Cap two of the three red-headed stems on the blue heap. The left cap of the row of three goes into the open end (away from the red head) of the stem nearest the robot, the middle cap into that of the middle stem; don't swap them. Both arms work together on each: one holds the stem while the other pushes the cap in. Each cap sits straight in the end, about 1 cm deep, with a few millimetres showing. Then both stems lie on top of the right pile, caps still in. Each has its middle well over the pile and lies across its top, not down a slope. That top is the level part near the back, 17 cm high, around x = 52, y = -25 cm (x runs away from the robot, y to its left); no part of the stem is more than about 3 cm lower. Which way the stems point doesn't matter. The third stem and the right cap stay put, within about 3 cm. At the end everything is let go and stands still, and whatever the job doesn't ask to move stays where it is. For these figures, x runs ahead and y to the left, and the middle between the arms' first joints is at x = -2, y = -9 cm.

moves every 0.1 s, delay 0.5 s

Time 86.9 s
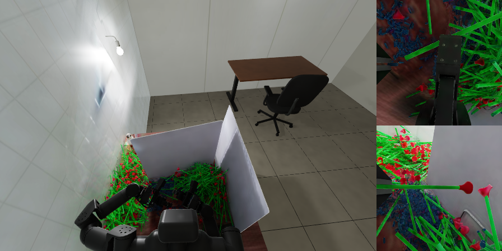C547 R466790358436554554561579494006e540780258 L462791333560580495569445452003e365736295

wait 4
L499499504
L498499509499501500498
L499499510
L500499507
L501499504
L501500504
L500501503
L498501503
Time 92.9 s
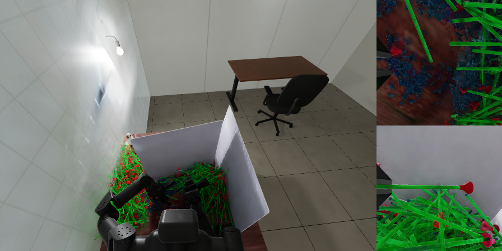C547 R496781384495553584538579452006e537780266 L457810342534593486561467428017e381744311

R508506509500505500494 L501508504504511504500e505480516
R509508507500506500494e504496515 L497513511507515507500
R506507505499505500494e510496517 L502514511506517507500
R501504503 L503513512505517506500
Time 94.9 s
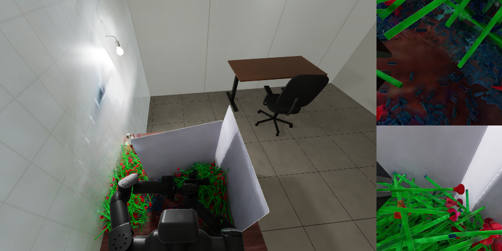C547 R510784393525555580518578440012e545775290 L461827357500600500495500400017e402727333

hold
hold
hold
hold
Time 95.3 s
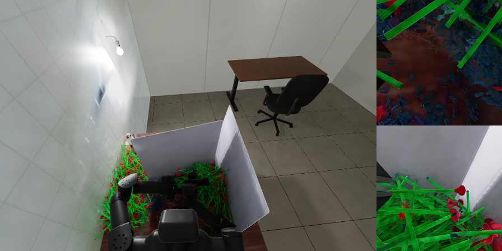C547 R509783392525555580518578440012e545774292 L461827357500600500495500400017e402727333

hold
hold
L499502500
L497504500
L497505500
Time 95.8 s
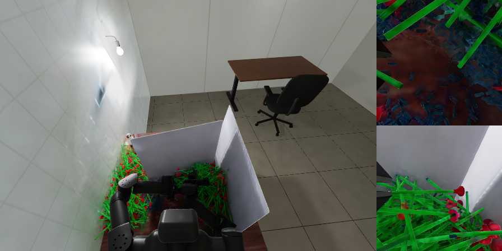C547 R509782392525555580518578441012e546774292 L461827357500600500495500400017e402727333

L496506500
L496507499
L496506499
L496506499
L496507499
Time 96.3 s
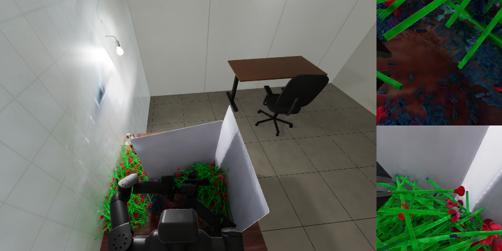C547 R509782392525555580518578440012e546774292 L461828357501600500495500400017e402728333

L496507498
L496506498
L495506499
L496506499
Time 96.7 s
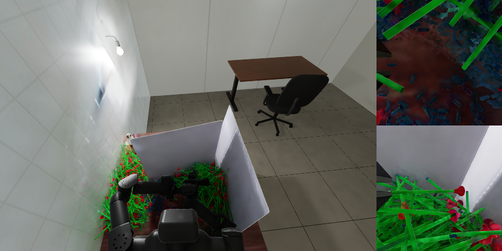C547 R509783392525555580518578440012e546774292 L460830358501600501495501400017e401728333

L497506498
L497505498
L497504499
L497504499
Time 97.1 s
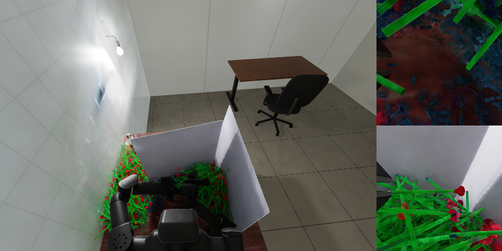C547 R509783392525555580518578440012e546774292 L459832358501600501495501400017e401729333

L497505499
L497505499
L500500500
hold
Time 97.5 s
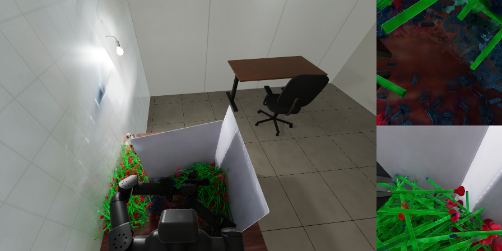C547 R509783392525555580518578440012e546774292 L458834358501600500495500400017e401730332

L500499500
L499498499
L499499499
hold
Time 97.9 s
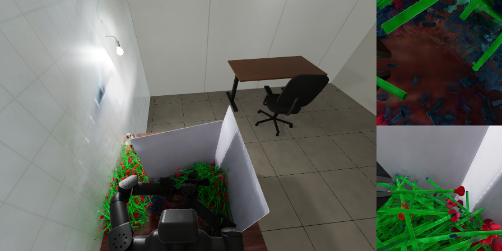C547 R509783392525555580518578440012e546774292 L458834358501600500495500400018e401730332

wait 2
R495498501498498497500 L500500500500500500483
R491497503495495493500 L500501500500500500483
R487494506493492490500 L500501500500500500491
R485493507491490488500
R484492507492489487500
R485492507493488487500
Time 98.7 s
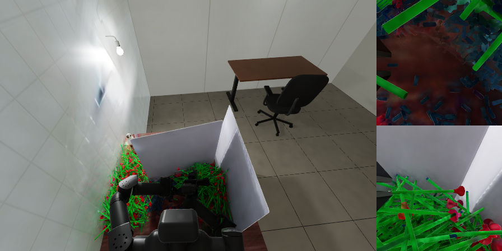C547 R508783392525556579519578440012e546774293 L458834358501600500495500400013e401730332

R486495506493488487510 L500497500
R486496504492488489510 L500494500
R486498502492488490507 L501485494498494496498
R488498503493487491500 L501479488496487492498
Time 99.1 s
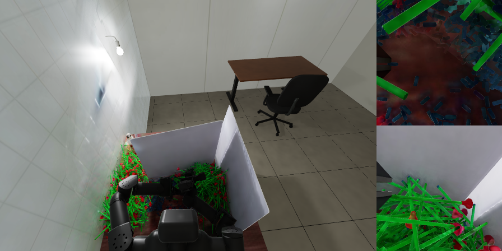C547 R503781394523561575538566435012e546771298 L458834358500600500495500400003e401730332

R488498503494486490500e493498504 L502478487496485492498
R489497504495486490500 L504478486495485492498
R487497503495486491500 L505478487495486491498
R489498504496486490500 L503478489496485492498
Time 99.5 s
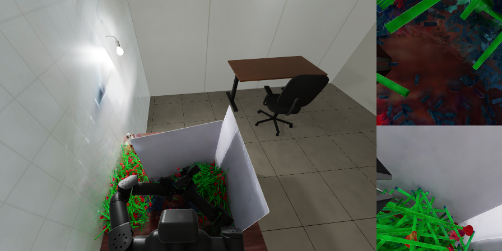C547 R496779396521565573562549438020e542771300 L458833357501600499497499400003e399730332

R489499503496485490500 L503478489495485492498
R491499504496485490500 L504478489495485492498
R491500504496485491500 L503479490495485493498
R492500504497484491500 L504479490494486492498
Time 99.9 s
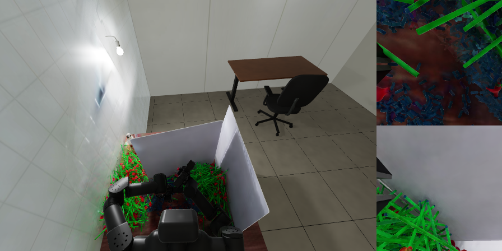C547 R490778397516569571580533450021e539770301 L458824351513599494518491402003e391731327

R492500503497483491500e518482523 L503479491494485492498
R491500502497483491500e519478525 L503480491495485493498
R493499504499483491500 L503480491495485493498e483492486
R491500503499483492500 L503480490494486493498e482491485
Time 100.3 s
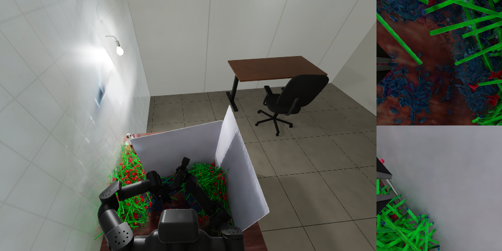C547 R485778397509572569593518469021e539766306 L460815346526596491538481409003e383733320

R492501503498483492500 L500480491494486493498
R492500503498483492500e513473522 L502479491495485492498
R494499503499483492500e515470522 L501480490495485493498
R496498504501484492500 L501481489494487493498
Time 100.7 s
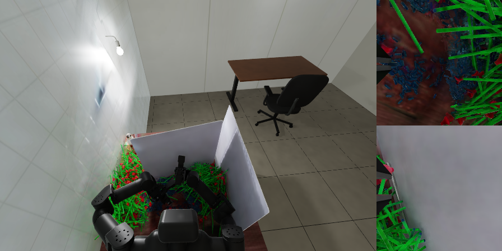C547 R480778397501574567600505493021e545760315 L461806341539591489554468422003e377733314

R497499502500490495500 L500489493497493496498
R496500502499489495500 L500492495498494497498
R494501501499485494500e505476514 L502489494497492495498
R498499503500491496500e507480511 L500493496498495497498
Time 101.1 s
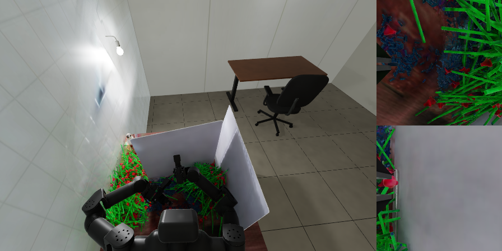C547 R476779398491577563598495520021e548752322 L463797337551585492565455439003e369729307

R499499503501490496500 L500498498
R495501501500484495500
R495499503500482493500
R496497503500483494500
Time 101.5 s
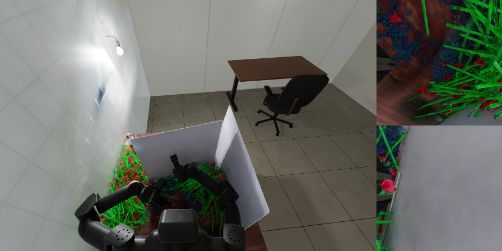C547 R473779398485578560591488539021e550744327 L463792335559581494568447450003e365727301

R498497502501490496500
R499498502501491496500
R495500500500485496500
R498497502501489497500e503479507
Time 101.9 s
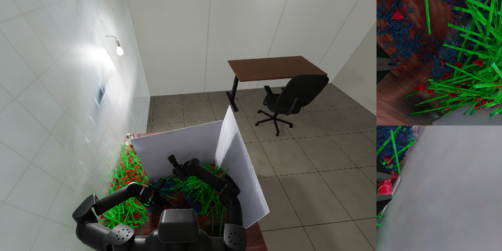C547 R471779398477580556580483557021e552736331 L463791334560580495569445453003e363726299

R499497502501491496500e503479506
R497498502501487495500
R498497503501492497500
R500498501
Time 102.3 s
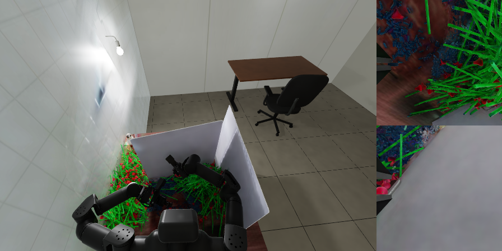C547 R468778398471581551566479572021e552729334 L463791334560580495569445453003e363726299

hold
hold
R499502500e500501500
R497505500500499501500e499504499
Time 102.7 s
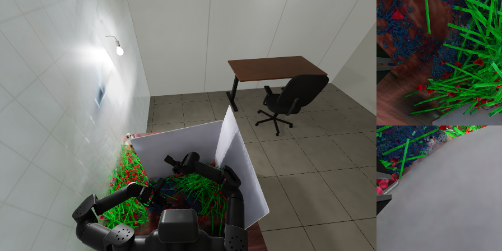C547 R467777399467582547553475581021e552721336 L463791334560580495569445453003e363726299

R493509501500497502500e498508498
R489514499499496503500e495513498
R485516498498496503500e493516497
R483519498498495504500e491519496
R481522497499493504500e492522494
R482525494498492503500e491524493
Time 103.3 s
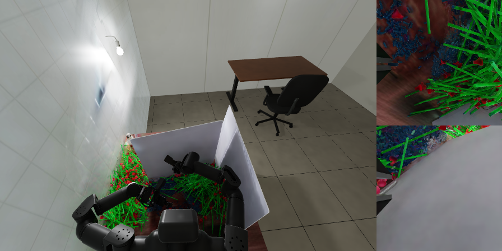C547 R466778399466582547551475582021e552722336 L463791334560580495569445453003e363726299

R481526491497491503500e490525491
R481527489498491503500e490525490
R482529485497490502500e490526488
R484529482497489501500e489526487
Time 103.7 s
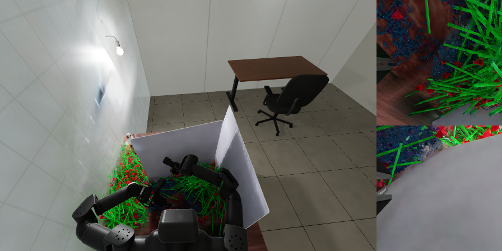C547 R460784399459580543546478586021e550728335 L463791334560580495569445453003e363726299

R486529480497489500500e490525486
R489529477496489499500e490524485
R491528476496490498500e490523485
R494527476496490498500e490521485
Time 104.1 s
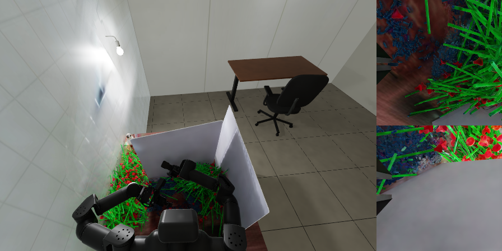C547 R453794396450579535533480592021e546737331 L463791334560580495569445453003e363726299

R495526476496491497500e491519485
R498524478496492496500e492516487
R498520479496493497500e493513488
R500516483497495497500e495511490
